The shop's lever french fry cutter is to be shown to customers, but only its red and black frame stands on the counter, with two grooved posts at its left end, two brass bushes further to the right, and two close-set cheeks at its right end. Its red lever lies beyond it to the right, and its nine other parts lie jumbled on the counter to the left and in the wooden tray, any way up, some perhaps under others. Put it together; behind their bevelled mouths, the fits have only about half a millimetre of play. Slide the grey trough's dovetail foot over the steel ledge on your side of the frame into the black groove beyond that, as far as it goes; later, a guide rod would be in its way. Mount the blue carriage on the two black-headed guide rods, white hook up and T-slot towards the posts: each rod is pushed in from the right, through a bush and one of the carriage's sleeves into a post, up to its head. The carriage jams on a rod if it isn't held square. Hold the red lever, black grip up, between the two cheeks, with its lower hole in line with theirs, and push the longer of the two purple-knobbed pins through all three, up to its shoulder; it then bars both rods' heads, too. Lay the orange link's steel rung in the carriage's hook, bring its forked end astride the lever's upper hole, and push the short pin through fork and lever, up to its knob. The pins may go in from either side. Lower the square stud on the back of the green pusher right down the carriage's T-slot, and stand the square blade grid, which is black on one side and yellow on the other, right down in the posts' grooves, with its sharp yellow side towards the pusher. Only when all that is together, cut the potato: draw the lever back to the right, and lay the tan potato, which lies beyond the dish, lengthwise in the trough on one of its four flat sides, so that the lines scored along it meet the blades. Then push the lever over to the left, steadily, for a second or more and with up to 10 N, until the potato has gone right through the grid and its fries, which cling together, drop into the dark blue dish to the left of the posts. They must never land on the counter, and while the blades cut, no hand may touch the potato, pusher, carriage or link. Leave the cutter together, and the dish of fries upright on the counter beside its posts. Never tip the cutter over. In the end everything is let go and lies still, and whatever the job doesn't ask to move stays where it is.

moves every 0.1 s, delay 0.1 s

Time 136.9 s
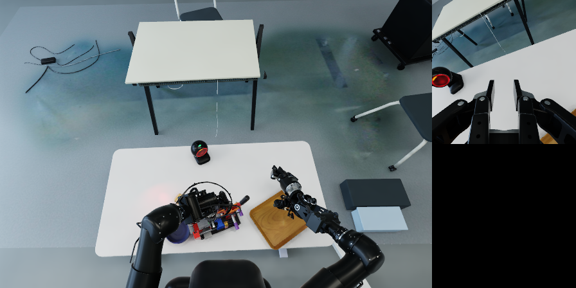C561 R566764367479554582591542496029e609700268 L487793314500600501535500406040e454683287

L500505501
L499504503e492508505
L500503500e490507505
L501502496
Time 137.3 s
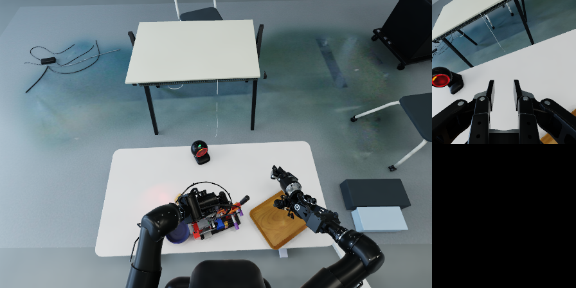C561 R566764367479554582591542496029e609700268 L487794315500600501535501406040e453685288

L500502499
L499502502
L500502500
L501502497
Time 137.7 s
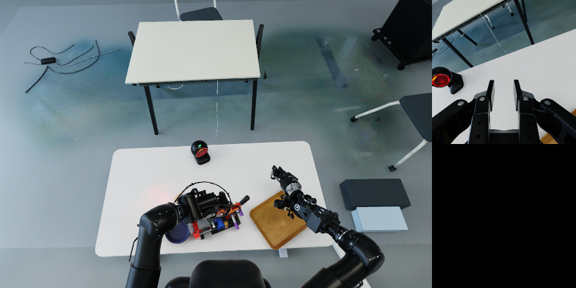C561 R566764367479554582591542496029e609700268 L487795315500600501535500406040e451687289

L500502498e495504502
L500502500e494506503
L500502500
hold
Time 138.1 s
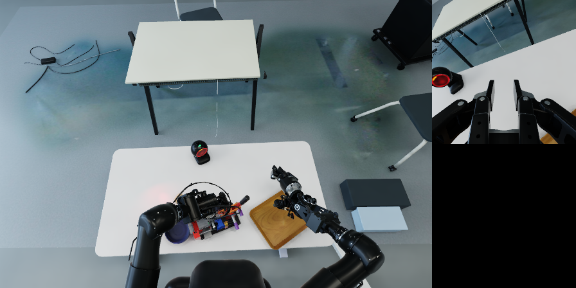C561 R566764367479554582591542496029e609700268 L487795315500600501535501406040e450688289

hold
hold
L500503500
L500505500
L500507500
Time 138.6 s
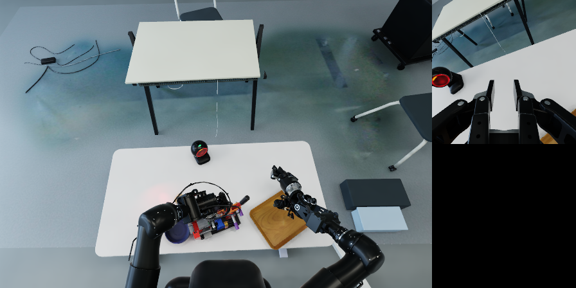C561 R566764367479554582591542496029e609700268 L487796315501600501535500406040e450689290

L500507500
L500507499
L500507500
L500505500
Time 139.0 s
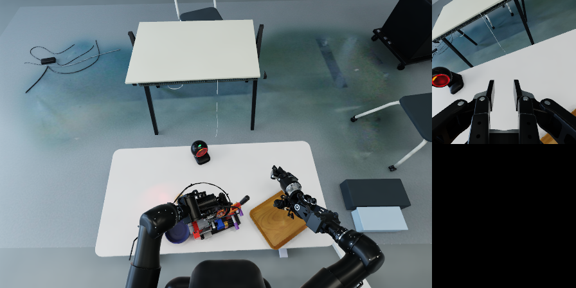C561 R566764367479554582591542496029e609700268 L487798315501600501535500406040e450690290

L500503499
hold
hold
R502502499503496494500 L500501500500501500514
R504504497506493488500 L500501500500501500514
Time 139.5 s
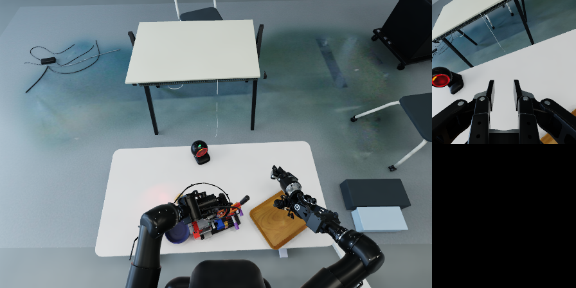C561 R566764367479553582592540497029e609700268 L487799315501600501535501406040e450691290

R511512489508487478510 L500490500499500500512
R517518483509482470510 L499479500
R524525477507477466520 L499460505504501498500
R525526476506474465515 L498448506508502496500
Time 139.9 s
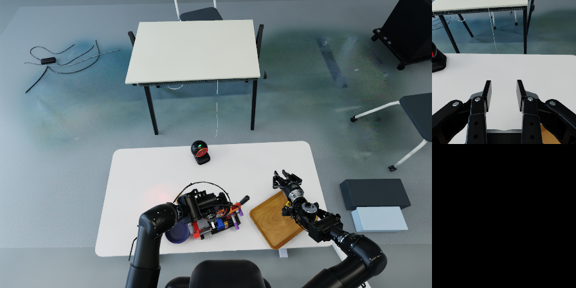C561 R570769363478550584597505523041e610700266 L487794314501600500534499406052e448687289

R528525478503474466522 L484444519518502490500
R526525479500473467515 L471446529525501485500
R525521483497473468518 L456457536526494483500
R523519484495473470511 L450469540525490481500
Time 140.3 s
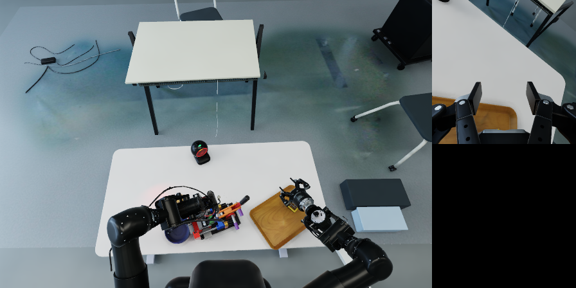C561 R581783352471562573565457562068e611698263 L478773324518593531536523410052e428672280

R520516488494473472513e498496503 L446480539523486480500
R518517489493473473508e496497507 L445485538521483480500
R515518490491473474505 L448491535518481480500
R513518490490473475500 L452493532517481480500e457531483
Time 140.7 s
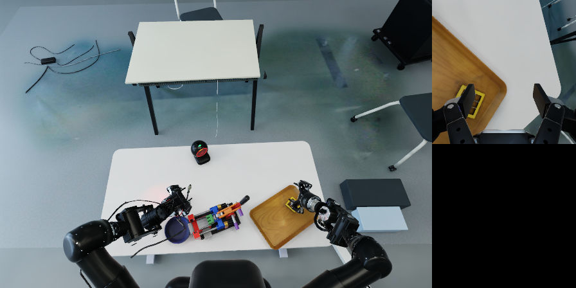C561 R590792345474580553515449584081e609696266 L457765340531570565561537430052e404675272

R510516494490474476500 L466499519511486485500e471526489
R510518494488474476500 L479502509506490489500
R508520495487473476500 L492500504503496494500
R507521497487473477500 L496501501
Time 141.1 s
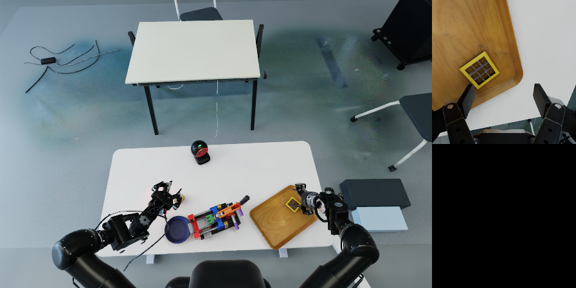C561 R596800341490594532466467588081e602697275 L448764345530557577576534445052e395682268

R505524498487475479500
R504525499487477481500
R502525499489482486500
R500522501491486490500
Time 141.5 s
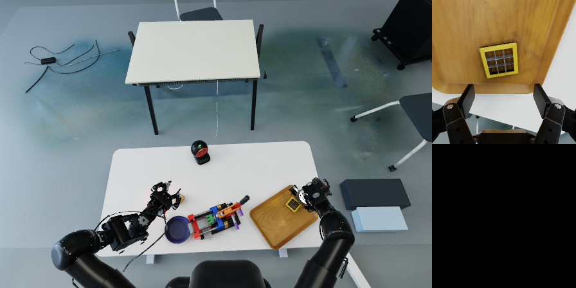C561 R599808340507598517437491577081e592701284 L448764345531556577576534445052e395683268

R500513500495493494500e481512511
R498505500498498498500e490502506
R498499501
R498498502
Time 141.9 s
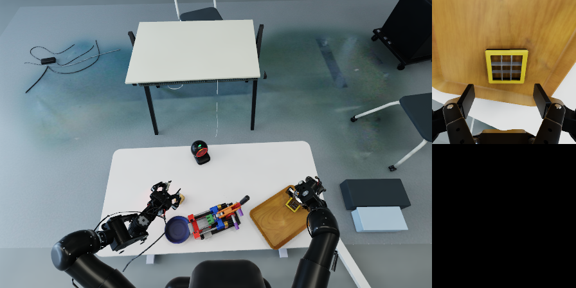C561 R599812340513599511430501571081e586706288 L448764345531556577576534445052e395683268

hold
hold
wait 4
R501509502
R502517503
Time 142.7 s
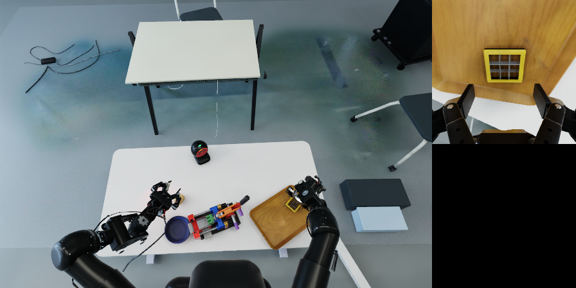C561 R599812341513598512430501571081e585707288 L448764345531556577576534445052e395683268

R501524500
R501524499
R501520499
R500516499
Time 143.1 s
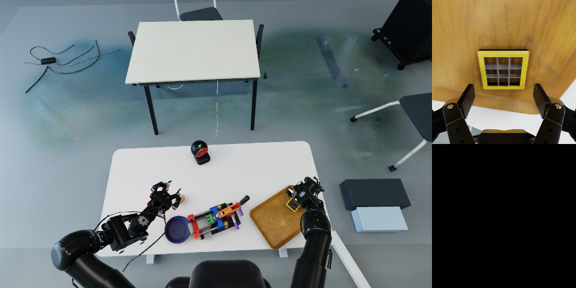C561 R600820342513598512430501571081e582716288 L448764345531556577576534445052e395683268

R499510499
R499505498
R499502498500499501460
R499501499500500501460
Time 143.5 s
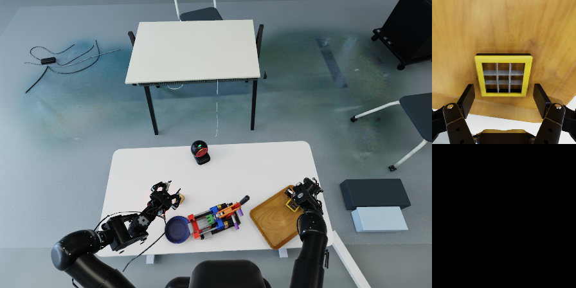C561 R600823342512599512430500571070e581720288 L448764345531556577576534445052e395683268

R502500499500500500460
R501500500500500500460
R500501499500500500460
R501501499500500500460
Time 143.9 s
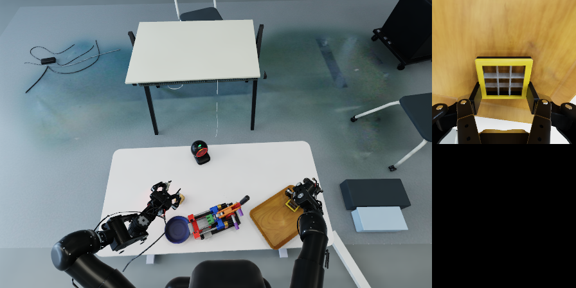C561 R600823342512599512430500571062e581720288 L448764345531556577576534445052e395683268

hold
hold
hold
hold
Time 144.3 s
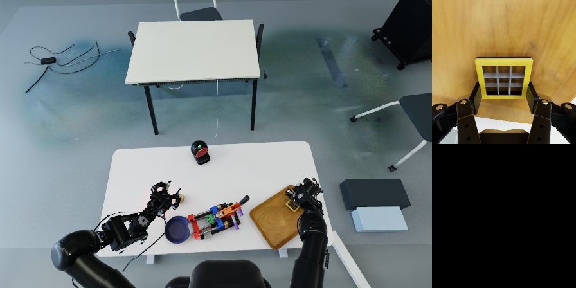C561 R600823342512599512430500571062e582717288 L448764345531556577576534445052e395683268

R500489500 L502500497496496497500
R500478500 L504501494491493494500
R495459498503502504490 L510502483483489488506
R489449492506505508490 L515502475477486482506
R477444480508507513490 L519501470474485478511
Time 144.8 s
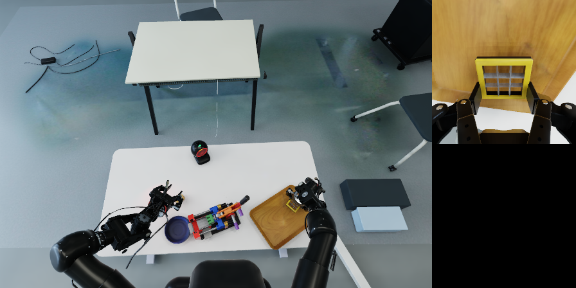C561 R597811338507599513432495573062e589704285 L451766339530568567588507453057e394682266

R466445471509507517490 L519502469473484476508
R456451466508506520490 L519502470474484474510
R452455467507505521490e528465453 L517503472474484473506
R447462468506504521490e523478456 L514505473474483473509
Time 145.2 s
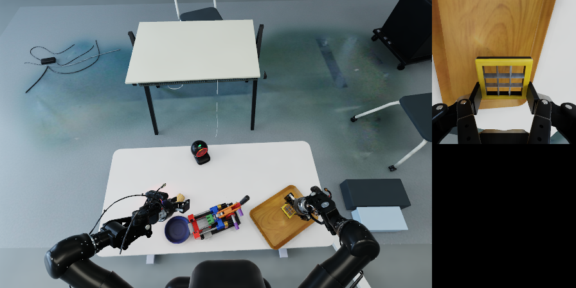C561 R581793324483596522442472577062e602686270 L460767326545575547589458482069e391683263

R443464471506503522490 L514505475474483473506
R438470473504501524490 L515506476473483473509
R436476475502500524490 L514506477473483473506
R432483479500497524490 L516507477473484473500
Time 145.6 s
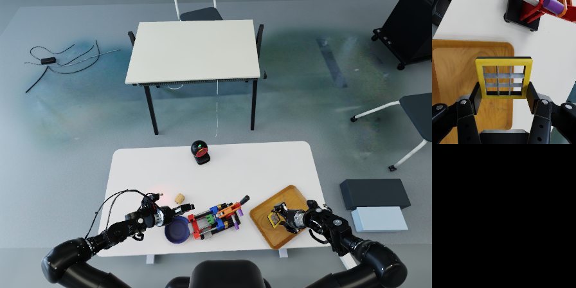C561 R556781312454584527456451576062e609683260 L467768317566567534564426523079e388688261

R430489480498496524490 L517508477472484473500
R429499485496495523490 L520510477470485475500
R427505488494495523490 L524511476468486475500
R428514494492496521490 L530514479469488477500
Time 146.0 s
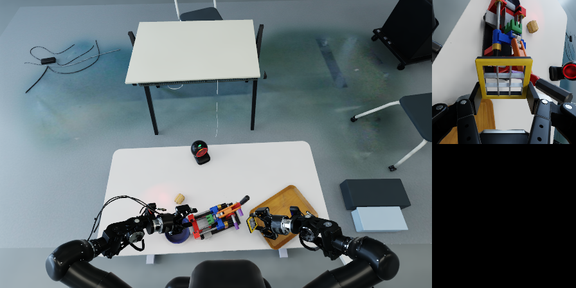C561 R528777308426564522471441576062e605689268 L476770309582550527523427564080e388695263

R428519498491498520490 L534516482470490480500e510533519
R433524504491501519490e469555538 L533515488478494485500e513530519
R438527507490503518490e468560529 L528514493485497490500
R460522506490506513490 L516508497492499496500
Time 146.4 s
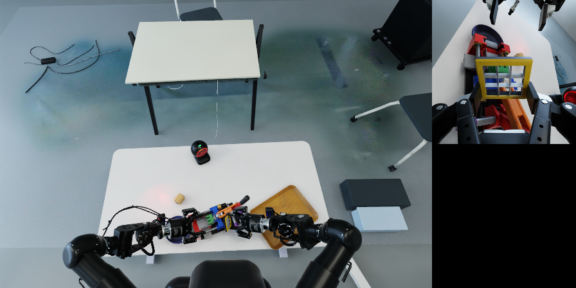C561 R504783310413546518487443581062e596703281 L486775306589538524500446584080e391704269

R476513503492507510490 L507502497
R490505502496504505490 L502500499
R496502499 L502499499
L502499499
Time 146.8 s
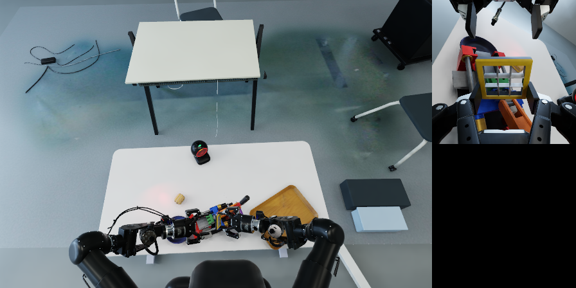C561 R496787312410538520499450587062e590715285 L489776305590538523499450587080e393707271

hold
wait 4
L508504502500500499500
L517507503501501498500
L521510503
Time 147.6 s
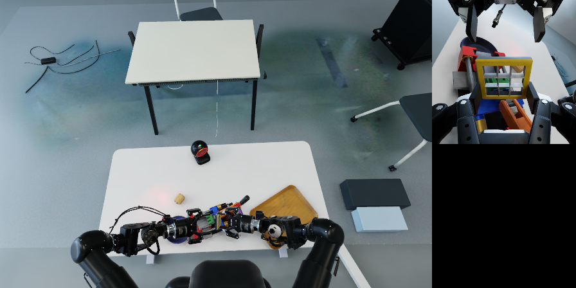C561 R496787312410538520498450587062e590715285 L492777306591536523499450586080e395708273

L521510502
L517508502
L513506501
L507504501
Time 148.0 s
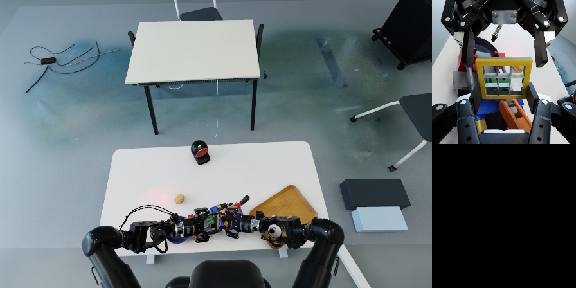C561 R496787312410538520498450587062e590715285 L499780307591536522499449586080e399712277

L502502500
L500501500499499500460
L499501500499499500460
L499501500500500500460
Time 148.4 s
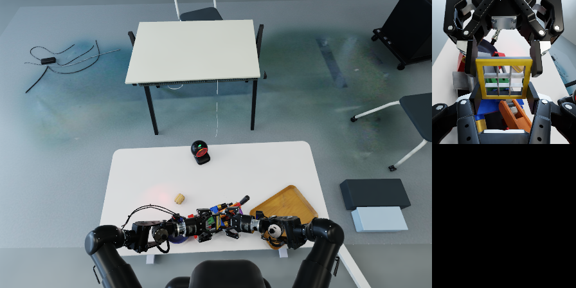C561 R496787312410538520498450587062e590715285 L500780307591536522499450587063e400713278

L499501500500500500460
L499501500500500500460
L500501500500500500460
hold
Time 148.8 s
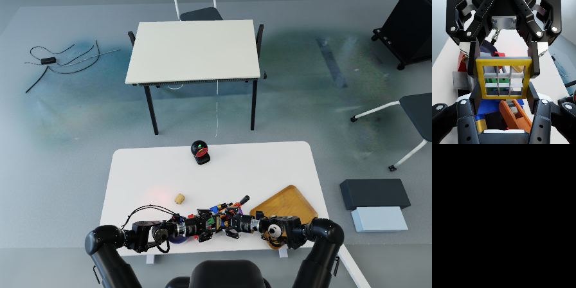C561 R496787312410538520498450587062e590715285 L500780307591536522499450587063e400713278

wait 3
R500500500500500500514
R500500500500500500512
R500500500500500500511
hold
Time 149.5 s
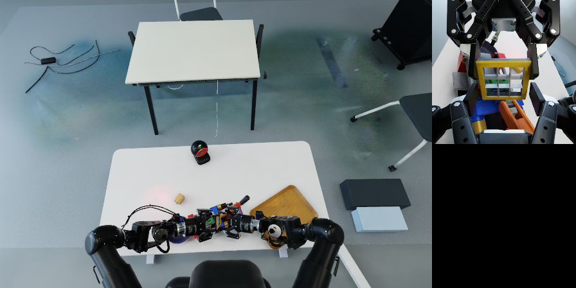C561 R496787312409538520498450587073e590715285 L500780308591536522499450586063e400713278

hold
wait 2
R509497498
R519493495
R535487495500504500500
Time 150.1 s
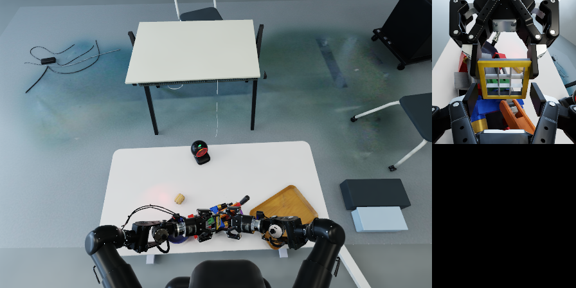C561 R499786310409537519498450587073e594712282 L500780307591536522499450586063e400713278

R545483495500507499500
R558479507501517498500 L490499500495497503490
R565476519502526497500 L481499501491493507490
R568480529503530497500 L460498505484485510490
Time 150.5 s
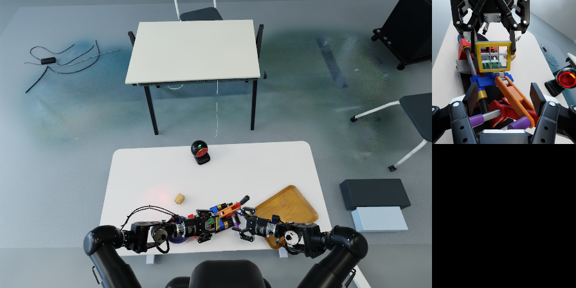C561 R516779311414539534511450586073e603705274 L498781307589539522498455589063e398711276

R565482536504531497500 L444497506478480511490
R560491544505530495500 L440503507475477508490
R554497549505529494500 L446508508475477505490
R535509552504523492500e496515508 L465516505480484504490
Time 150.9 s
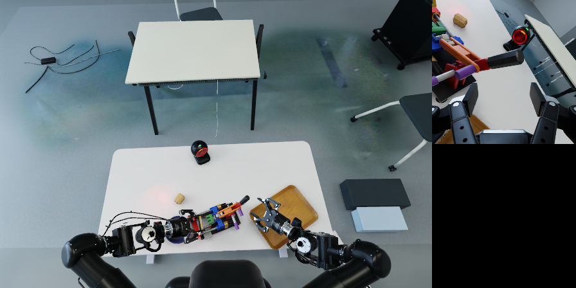C561 R540774329439539569543443570073e611700264 L478782307576558528475486596063e390701269

R518521551501517490500e488525520 L482518505488491502490
R502524532499511492500 L494512502495497501490
R493520516498505494500 L498506499
R492512505498501497500
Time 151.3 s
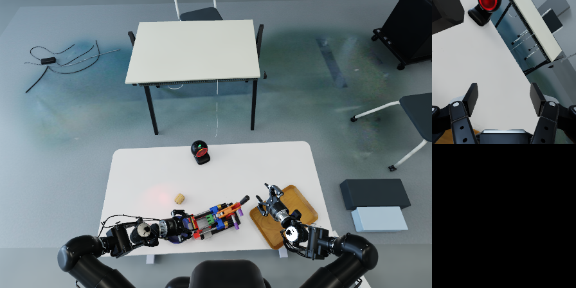C561 R547780346462543582550435558073e607706270 L471787308572564528465500594063e389700267

R497504502
hold
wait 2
L500506500
L500512500
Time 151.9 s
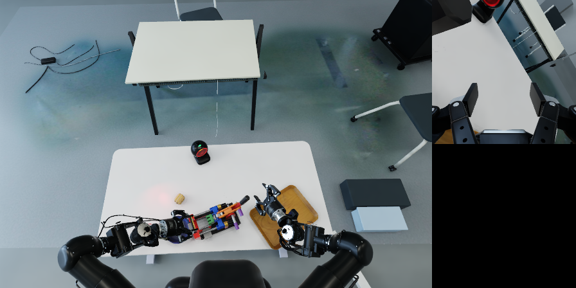C561 R546782347463545581549435558073e606708272 L471788308572564527465499594063e389701267

L500515499
L500515499
L500509499
L499504500
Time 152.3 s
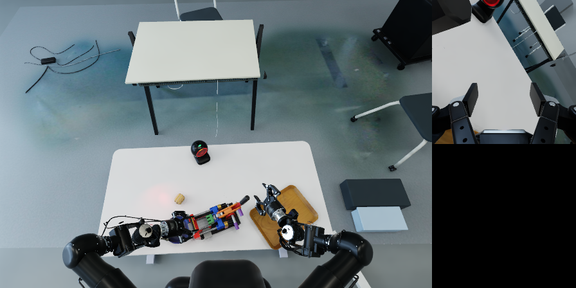C561 R546782347463545581549435558073e606708272 L471793308572564527465500594063e390704269

hold
hold
L499505500
L499509500
L499511500
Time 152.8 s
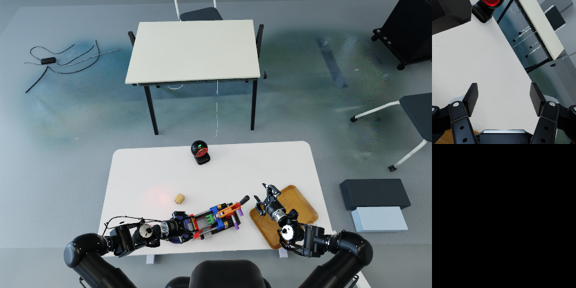C561 R546782347463545581549435558073e606708272 L471794308572564527465500594063e391705269

L500511500
L500507500
L500503500
hold
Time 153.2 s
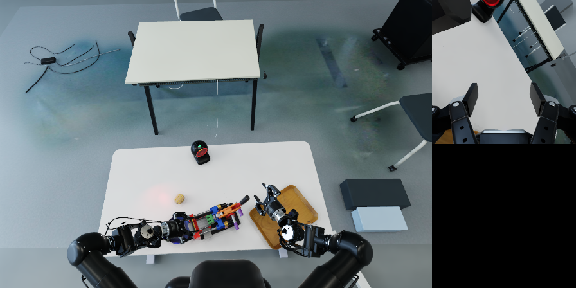C561 R546782347463545581549435558073e606708272 L471797308572564527465500594063e392707270

hold
hold
L500500500499500500514
L500500500499500500514
L500500500500500501513
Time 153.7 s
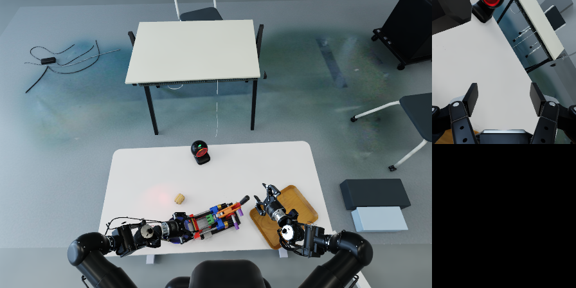C561 R546782347463545581549435558073e606708272 L471798308572564527465500594073e392707270

hold
hold
hold
hold
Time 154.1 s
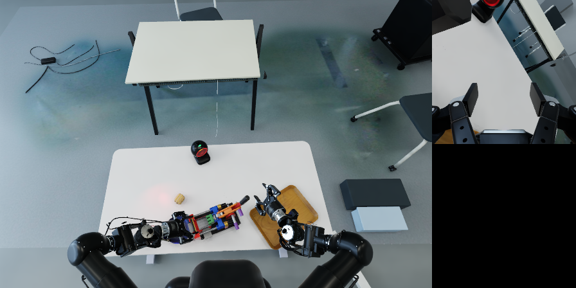C561 R546782347463545581549435558073e606708272 L471798308571565527465500594076e391705269

L493493498
L486487495
L473478494503500502500
L465471492506501504500
L463472502518509513500
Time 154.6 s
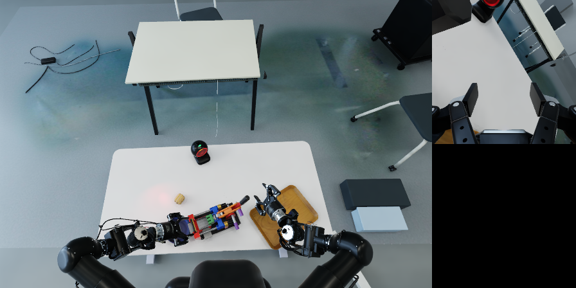C561 R546782347463545581549435558073e606708272 L463790304570566527467496594076e387700263

L465477512529517520500
L475483522532523522495
L481491526529526522495
L487496529528529522493
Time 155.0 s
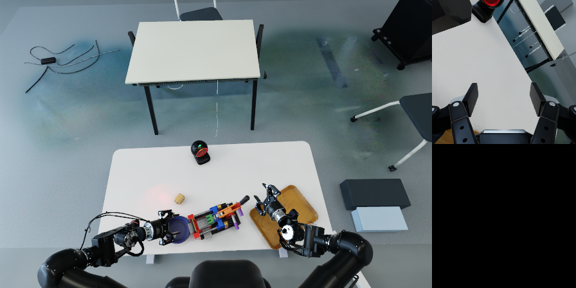C561 R546782347463545581549435558073e606708272 L451785310558574535507453588072e384692257

L490501530526531523500
L493504530524534523494
L495505530522535523495
L495508530518536522494
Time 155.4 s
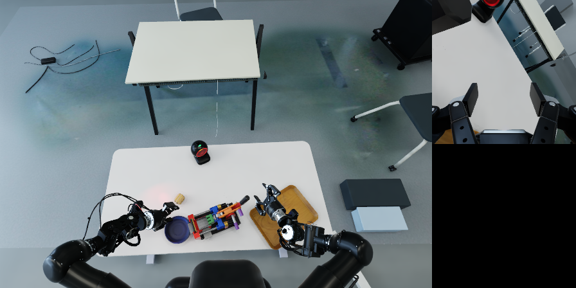C561 R546782347463545581549435558073e606708272 L447786320549579536555439557066e388691262

L497509530516537522500e520503526
L497512530513537523500e524505528
L499514528510537523500
L500518525507536523500
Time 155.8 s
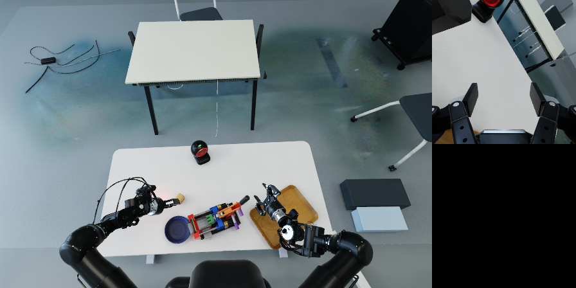C561 R546782347463545581549435558073e606708272 L443791333537589528593462498061e398692274

L501519524505535524500
L503524520501533522500
L506528518499530520500
L505529510498522515500
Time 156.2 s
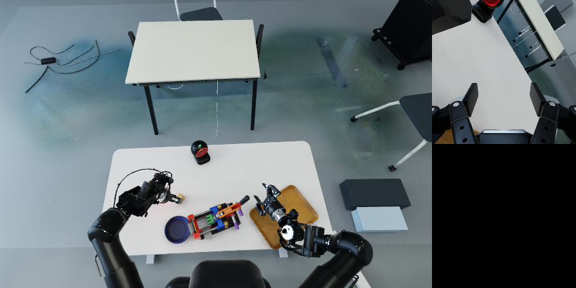C561 R546782347463545581549435558073e606708272 L442800342517597518588493453061e413696286

L506526504497516511500
L503516500498508506500
L504507499
L501502499
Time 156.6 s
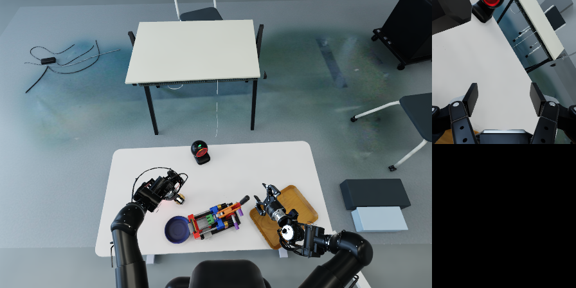C561 R546782347463545581549435558073e606708272 L443806344510599514581500441061e423702290

L500502499
L500502498
L500502498
hold
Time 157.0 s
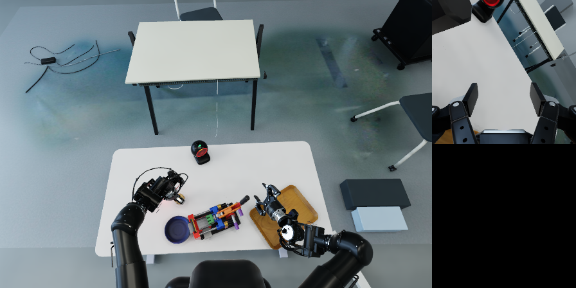C561 R546782347463545581549435558073e606708272 L443806344510599514581500441061e423703290

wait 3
L501509501
L502517502
L502523501
L503523501
